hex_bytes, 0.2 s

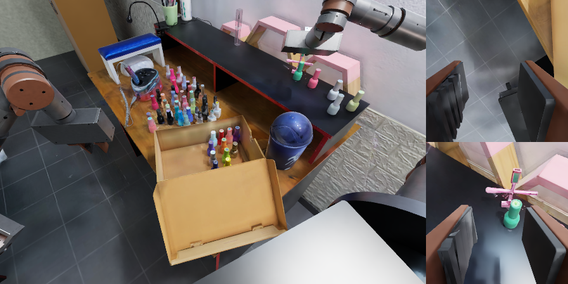R 303 332 689, 20 58 79, 97 -1 -23, 32. L -334 455 364, -1 98 17, 100 0 7, 33. Base. Head -25 50. Camera 659, 0 77 64, 100 0 0

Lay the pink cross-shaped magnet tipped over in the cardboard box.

9498E49BA7BA9168728ED8008008008008008008A2800800800800800
